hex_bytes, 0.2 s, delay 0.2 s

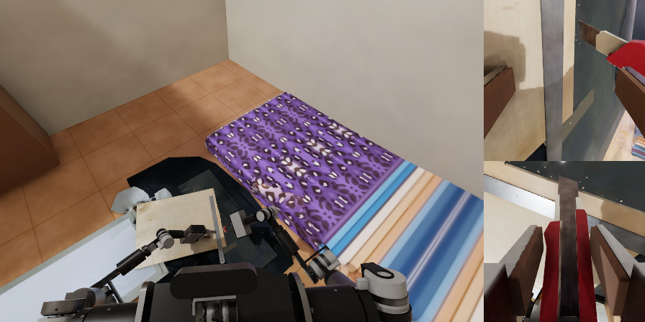R -108 1274 500, -65 76 7, 34 37 -87, 27. L -200 1300 477, 77 61 21, 59 -79 15, 58. Camera 1352, -1 79 62, 100 2 0

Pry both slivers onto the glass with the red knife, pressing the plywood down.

81C7A3814800800800FE78027FD7FB80080080130F
